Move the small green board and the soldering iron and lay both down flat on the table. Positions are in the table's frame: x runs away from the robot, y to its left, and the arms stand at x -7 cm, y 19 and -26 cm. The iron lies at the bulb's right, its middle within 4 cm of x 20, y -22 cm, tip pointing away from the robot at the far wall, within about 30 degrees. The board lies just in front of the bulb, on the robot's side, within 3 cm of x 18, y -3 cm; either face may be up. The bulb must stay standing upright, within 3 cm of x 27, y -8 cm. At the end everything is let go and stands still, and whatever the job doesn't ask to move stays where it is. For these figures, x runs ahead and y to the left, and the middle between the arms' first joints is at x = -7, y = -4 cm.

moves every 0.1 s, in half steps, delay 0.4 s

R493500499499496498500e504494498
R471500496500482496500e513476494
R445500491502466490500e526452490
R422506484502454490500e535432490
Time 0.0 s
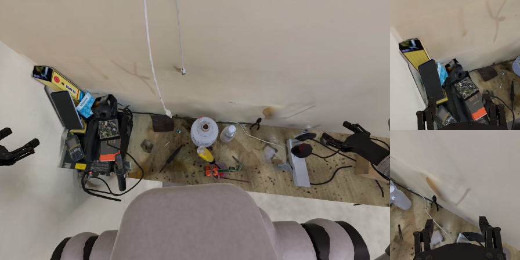C575 R609646292463560571588499547072e607637176 L396618276525560576595501468073e402617161

R406510476501446493500e540418496
R398514467499444498500e542414504
R399512460499446503500e539418512
R409510457498454505500e533428518
R429508463497464508500e526444517
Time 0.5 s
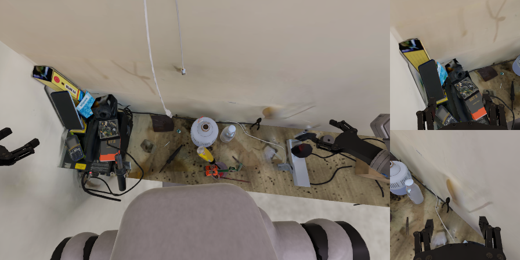C575 R596645290448560561572492569072e613627175 L396618276525560576595501468073e402617161

R457504476498478505500e515466513
R486504489499492503500e507486505
R496502497
hold
hold
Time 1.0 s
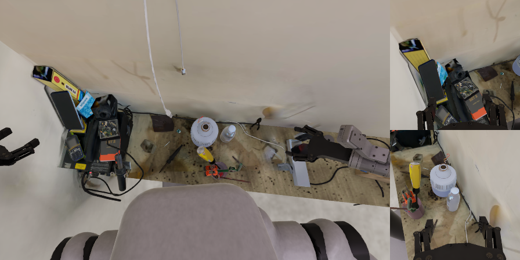C575 R573646281426557535538493592072e621610177 L396618276525560576595501468073e402617161

hold
Re500502500
R497504504499502503500e501510502
R495508507498502505500e499520503
R492512511499504507500e498532505
R484514512499504512500e496542506
R476516516500504513500e494550512
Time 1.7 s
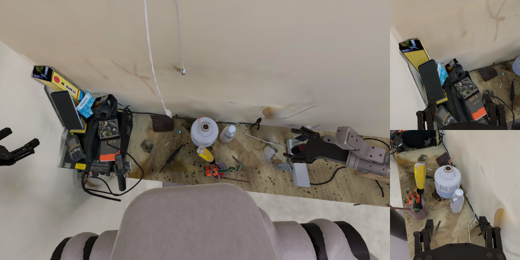C575 R572647280424556533536493593072e621609178 L396618276525560576595501468073e402617161

R470518521498502514500e495558518
R462518523499500516500e494564525
R452516525500498518500e492568530
R441516526498496519500e491570537
R432514528499494516500e491570546
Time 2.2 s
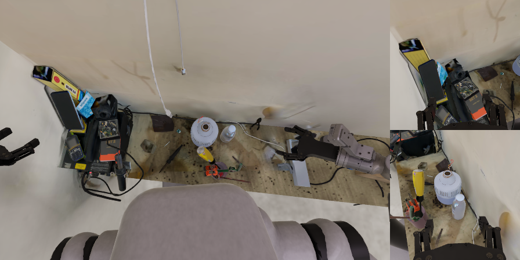C575 R568651283421550534539499592072e621618180 L396618276525560576595501468073e402617161

R423512528499490516500e490570553
R415506525498486514500e487568561
R410504521499484512500e488562568
R404500517503482510500e485556571
R404500513501480506500e485550576
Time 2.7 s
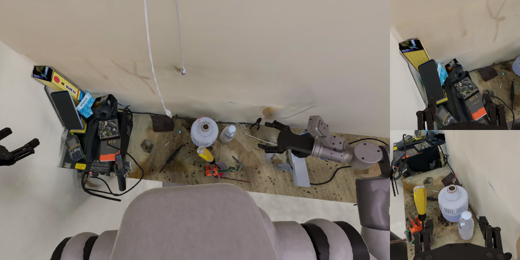C575 R556656288414540531537507593072e619633188 L396618276525560576595501468073e402617161

R404496508502478504500e485542580
R407494505503478501500e486534582
R413496499504478498500e485526580
R420498494505478496500e486518578
R428500492505480493500e488512572
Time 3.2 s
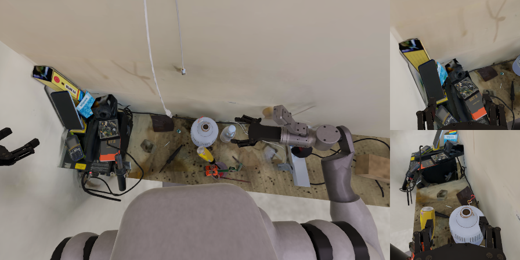C575 R530659292407533515520512597072e616649207 L396618276525560576595501468073e402617161

R436500491507482492500e488506568
R447502490507484492500e489502561
R458504491505486491500e489500552
R468504493504488494500e491498542
R476500496505492496500e493498532
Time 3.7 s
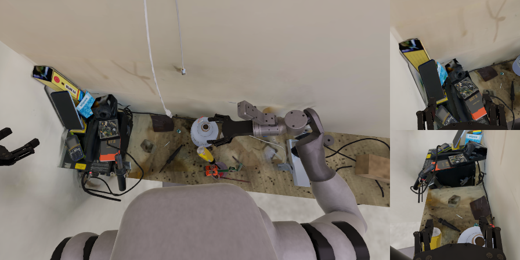C575 R510660291407537499502509600072e613654225 L396618276525560576595501468073e402617161

R486500498503496496500e496498520
R496498500e498500510
hold
hold
hold
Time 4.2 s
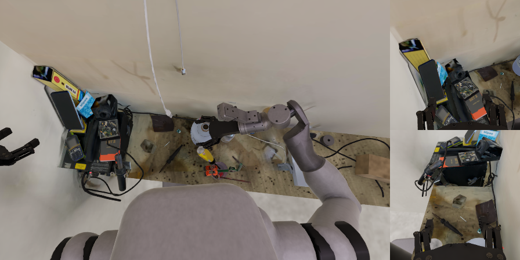C575 R501661289410542491493505600072e611654235 L396618276525560576595501468073e402617161

hold
R496500500e496502506
R484504499500496500500e491504513
R469512495498492501500e483508526
R454520491498488501500e474510534
R439528485500482500500e466510545
R430534478501478497500e460508555
R423542468502476495500e455502564
R418550459505472491500e449498569
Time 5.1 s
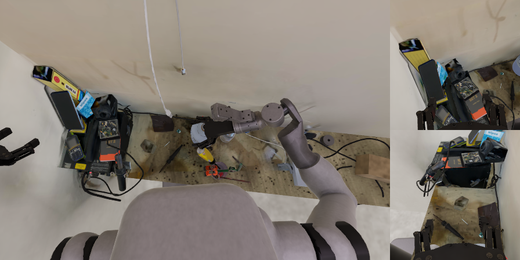C575 R497663288410543487489506599072e608655240 L396618276525560576595501468073e402617161

R421560456509468487500e443490576
R428568450512464483500e439482580
R439580452516464479500e438474579
R457590456521464474500e437466577
R476598467524464471500e437458572
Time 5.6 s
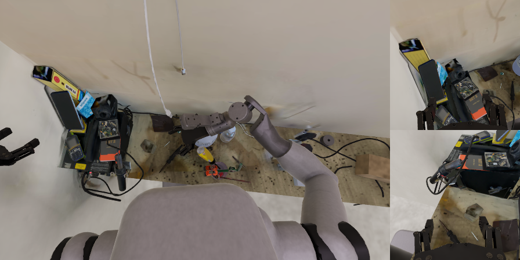C575 R478674280417547470468505595072e597656254 L396618276525560576595501468073e402617161

R494600483527466469500e439452567
R511598499529468468500e442448559
R526592517532470469500e447448552
R535582532530474470500e454450542
R540568541527480474500e461454534
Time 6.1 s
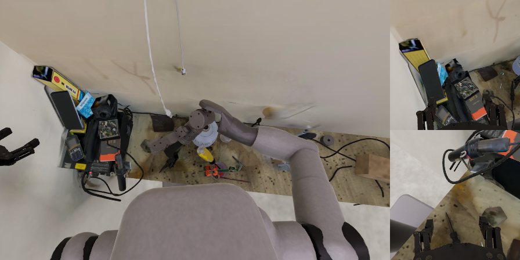C575 R466696269442569456440500580072e581648273 L396618276525560576595501468073e402617161

R539554544525484477500e468460526
R532538538519488484500e476470518
R518520524511492490500e485482511
R508508512505498496500e494492505
R502502504
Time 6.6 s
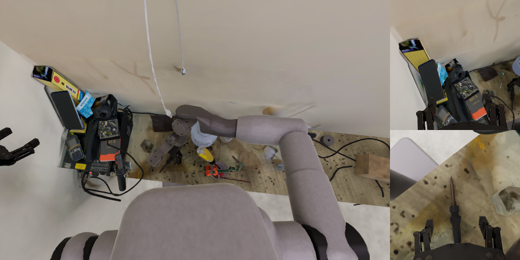C575 R474717274472590467423500564072e569637284 L396618276525560576595501468073e402617161

hold
hold
hold
R501514502
R500526500
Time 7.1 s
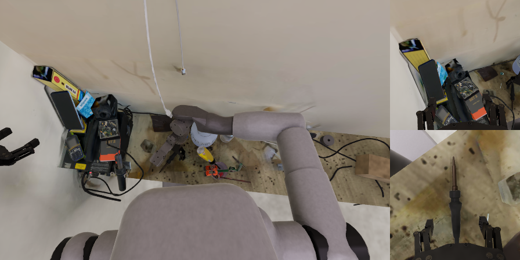C575 R477720278479594472420500560072e566633286 L396618276525560576595501468073e402617161

R503532496
R503520496
R501518497499500498470
R499522498500500500470
R500522496500500500481
R503518496
R499510498500500500460
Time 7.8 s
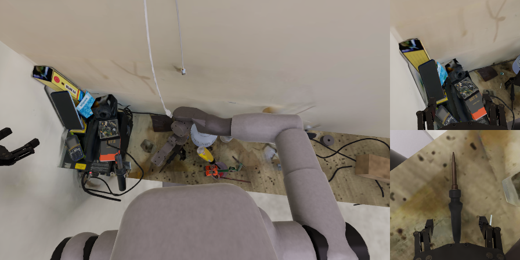C575 R477725279479594472420500560067e565635285 L396618276525560576595501468073e402617161

R501504497500500500460e495494504
R501502497500500500471e497494504
R502502499500500500480
R500502500500500500480
R500500500500500500480
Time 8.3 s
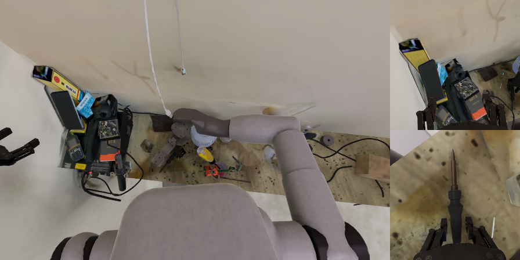C575 R477729279479594472421500561025e564636284 L396618276525560576595501468073e402617161

R500488500
R499478498
R498442510500508509490
R494412520501516517490
R495402531504518522490
R492400526502518523490
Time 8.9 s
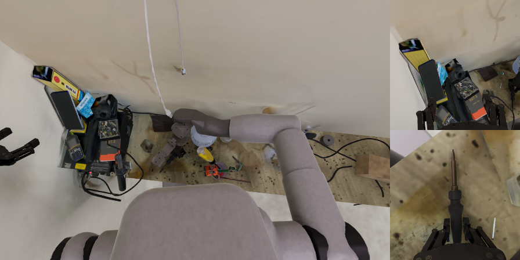C575 R477728278479594472421500561021e564636285 L396618276525560576595501468073e402617161

R495402527502520523490
R493400528502518523490
R497402526501518521490
R495402527504520522490
R497440517502512514490
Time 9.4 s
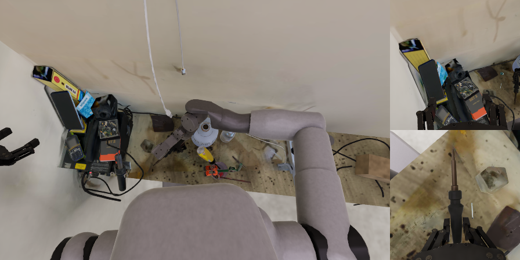C575 R476706283461589477431488572021e579630285 L396618276525560576595501468073e402617161

R499480503
hold
hold
hold
hold
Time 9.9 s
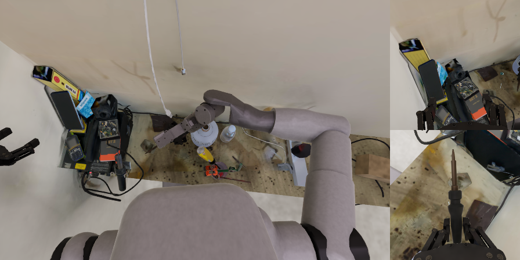C575 R475687289445582485444477580021e590627283 L396618276525560576595501468073e402617161

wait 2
R497498499e498500501
R489496496497500504490e496500502
R480492490495500509490e495500503
R471488485494502512490e493500503
R463486478491502513490e489500505
R452478474488504517490e487500504
R449474476487506519490e487502504
R444470476485508520490e485502505
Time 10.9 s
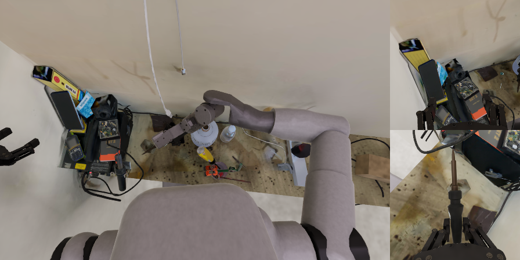C575 R472685287441579483446477581021e590628283 L396618276525560576595501468073e402617161

R440468477482512522490e483500506
R440464482480516523490e483500506
R441462488477518522490e483500506
R440462495475522523490e480502505
R443464505474528519490e478502506
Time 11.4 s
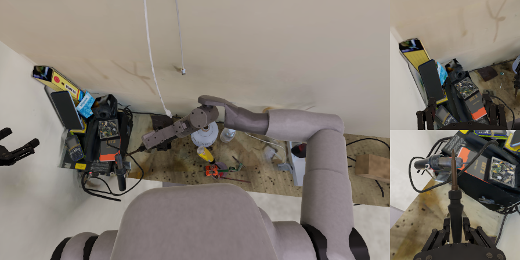C575 R458677281426564478456479587021e587628284 L396618276525560576595501468073e402617161

R449472513470530516490e478500506
R456478523469534515490e478500506
R464492535469538508490e478500506
R472506538469540504490e476500505
R480522543469542499490e476500505
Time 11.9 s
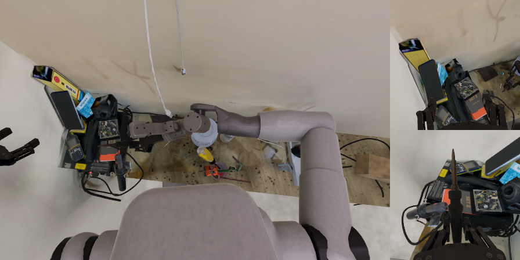C575 R443666280410542484480495598021e582629285 L396618276525560576595501468073e402617161

R490538545466544494490e476500505
R504554545465544488490e476500505
R516568539467544482490e478500504
R528580531467544478490e477500502
R540590519467540473490e477500502
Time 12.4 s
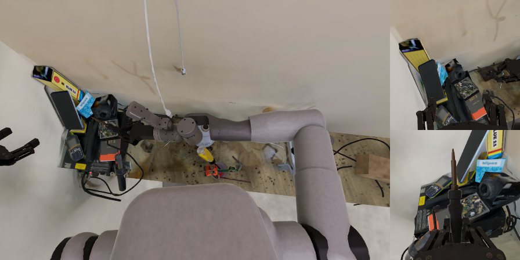C575 R435666289406534506515522596021e577629286 L396618276525560576595501468073e402617161

R552594511469538468490e477498502
R562594499470538465490e477498502
R568590485472534465490e479498501
R576586475474530464490e481498502
R580578468476528463490e483498501
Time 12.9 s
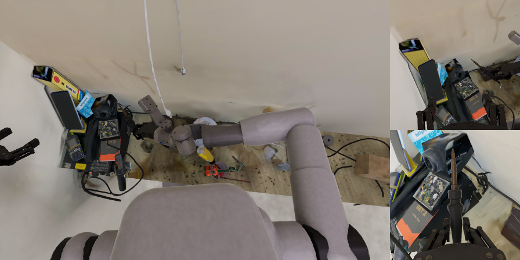C575 R443687300425559530561544566021e571630287 L396618276525560576595501468073e402617161

R580568464477524462490e483500501
R578556458479520466490e485498501
R573544458481516469490e487498502
R566534462484514470490e487498502
R555524467488512475490e487498500
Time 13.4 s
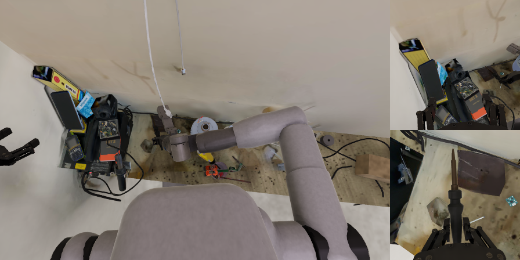C575 R463710294460587528590531531021e566630288 L396618276525560576595501468073e402617161

R544518472491508480490e491498500
R533512482493504486490e494498501
R518506491498502492490e496498500
R507504497e496498502
R503502496
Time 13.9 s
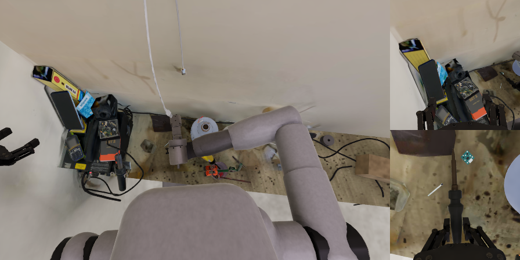C575 R481720283489598516599509514021e563630288 L396618276525560576595501468073e402617161

hold
hold
hold
hold
hold
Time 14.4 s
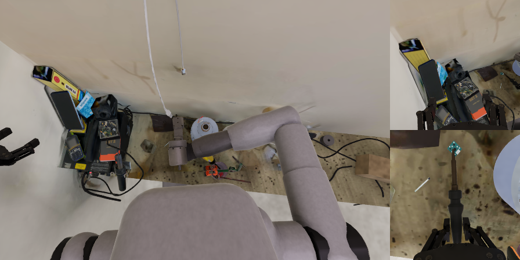C575 R484721281494599515599504512020e562630288 L396618276525560576595501468073e402617161

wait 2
R501512502
R502524504
R502530504e512544479
R501522502e515548475
R501512493
R500504496
R500490500
R501476502
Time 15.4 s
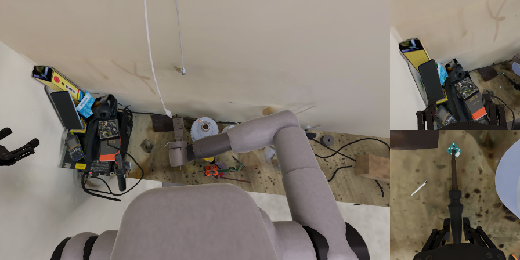C575 R484725282494599516599504513021e563633286 L396618276525560576595501468073e402617161

R477448513504492509490
R457426525511486519490e517482507
R446418530517480525490e518480509
R448420525516478524490
R458424529517478523490
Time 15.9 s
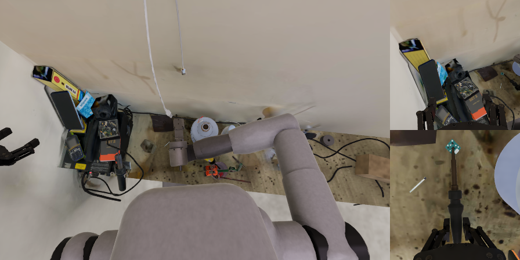C575 R484723281494599515599504514021e565635285 L396618276525560576595501468073e402617161

R466428532517480523490
R497440541516480524490
R519448549516478528490
R539452544516478524490
R543452526514478520490
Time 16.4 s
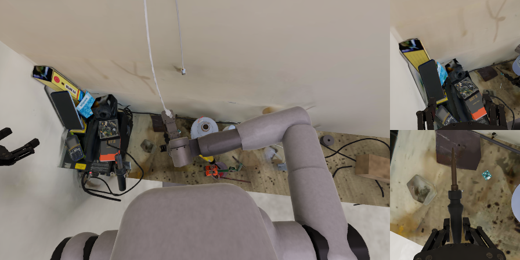C575 R473704287471592524592520533021e571629287 L396618276525560576595501468073e402617161

R545446510512476521490
R550446498511474519490
R547442495510478522490
R540440501509480524490
R538440511508484527490
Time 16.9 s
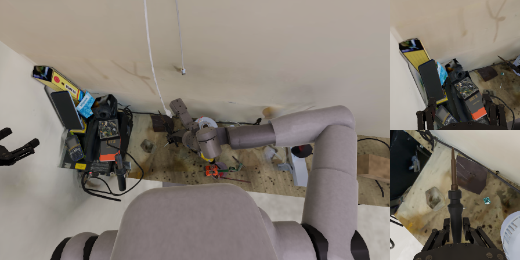C575 R477691295448581527578533553021e590621286 L396618276525560576595501468073e402617161

R538442519508488527490
R554442512510486526490
R568442503510482526490
R553466499507488514490
R532488502504496505490
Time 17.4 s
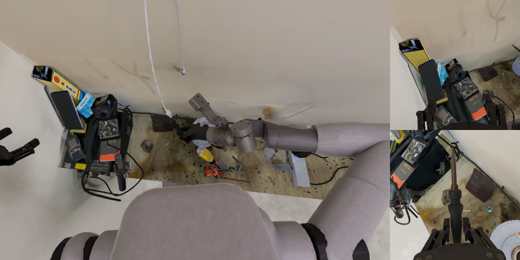C575 R487675295424562520554543572021e615612271 L396618276525560576595501468073e402617161

R518492496502496504490
R515492495
R513492496501496502490
R511494495
R512496501503498501490
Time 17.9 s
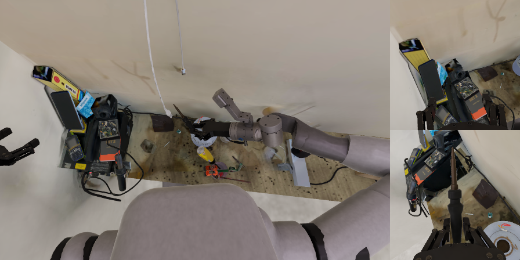C575 R498665294414548514539545580021e627607256 L396618276525560576595501468073e402617161

R511496499
R510496497501498502490
R509494496
R508496498501498502490
R506496499
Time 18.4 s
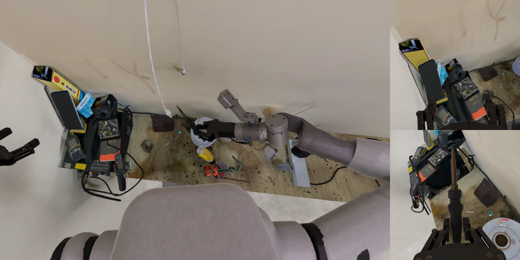C575 R501664293413547512536545582021e628606253 L396618276525560576595501468073e402617161

R507496501
R507496501503498501490
R506496499
R506496499
R506496499
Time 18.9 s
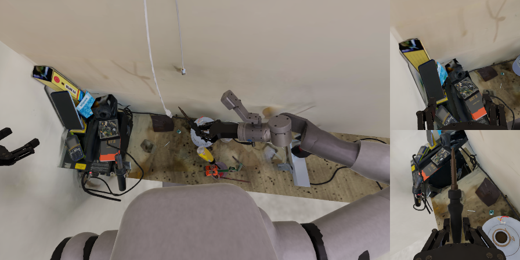C575 R503663292412546511534545582021e630606251 L396618276525560576595501468073e402617161

R505496497501498502490
R505496497
R507498501500498500490
R507498501
R507498501
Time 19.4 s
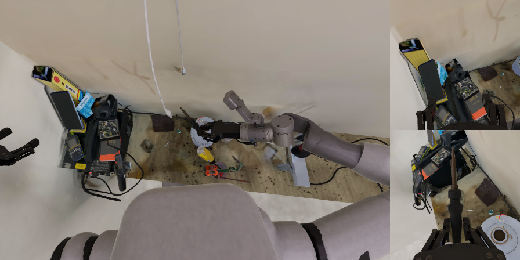C575 R504663292412545510533545583021e630605249 L396618276525560576595501468073e402617161

R504498500
hold
hold
hold
R513508505498504501490e505500491
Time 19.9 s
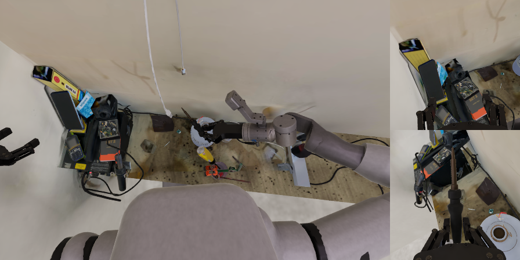C575 R506662291411545510532545584021e631605247 L396618276525560576595501468073e402617161

R545532512491516500490e512498465
R588564518482532495490e522494434
R628590512476544492490e524486406
R652602498475552490490e520476393
R661602481474554488490e512466390
R653590462476550487490e503462399
R625564465481540489490e497468419
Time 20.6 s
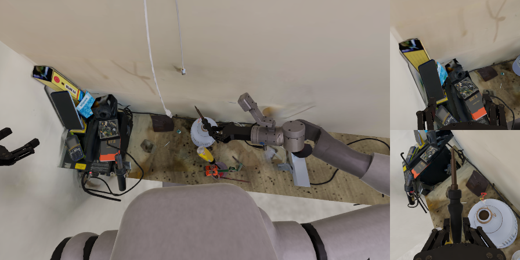C575 R518670294414547519544550574021e634603238 L396618276525560576595501468073e402617161

R578538474488526493490e495478452
R533518486494512496490e498490481
R506506495
hold
hold
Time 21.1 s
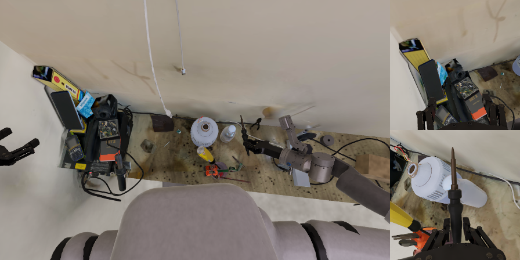C575 R553691288432560541573555540021e636596215 L396618276525560576595501468073e402617161

hold
R501506502499500498490e501502506
R504522505496500491490e502506519
R507544505493502481490e503510534
R507560505491502476490e504518549
R504570503489500472490e502526561
R503574501489498468490e498534565
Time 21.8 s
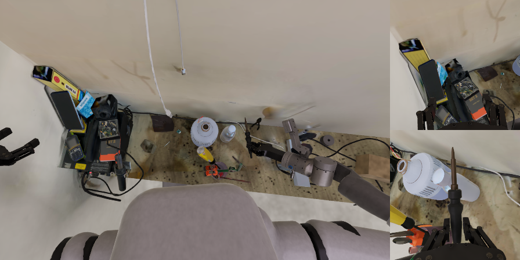C575 R555693287435563542576554536021e635596215 L396618276525560576595501468073e402617161

R500572496489498468490e494540567
R497566493489498468490e490546562
R495558494492498469490e486548560
R489546492494498474490e484548550
R489536492496498478490e485544538
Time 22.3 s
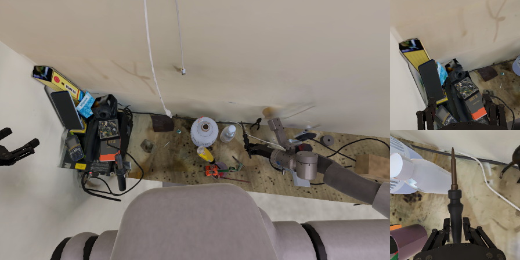C575 R558708288452580537587538531021e636600226 L396618276525560576595501468073e402617161

R489526492497498484490e486534527
R493514495498498492490e492520515
R499506498e498508505
hold
hold
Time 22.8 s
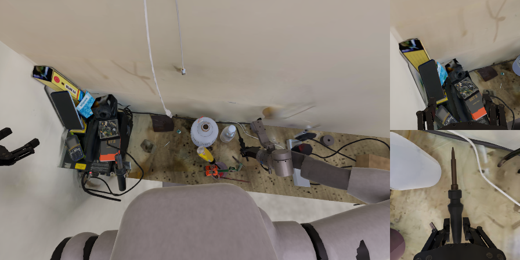C575 R557723286476592531594514530021e633612240 L396618276525560576595501468073e402617161

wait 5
R498512501
R498524501
R496524497
R497518495
R498514496
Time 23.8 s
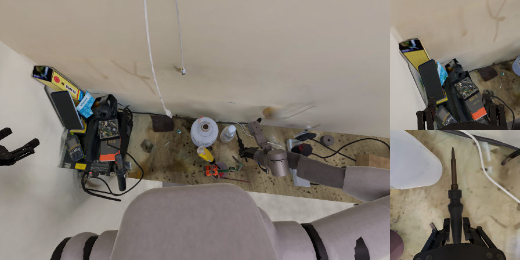C575 R557724286479593530594512531021e632615242 L396618276525560576595501468073e402617161

R500508496498500501514
R500504496498500501514
R500502496498500501512
R500502496
R498502496
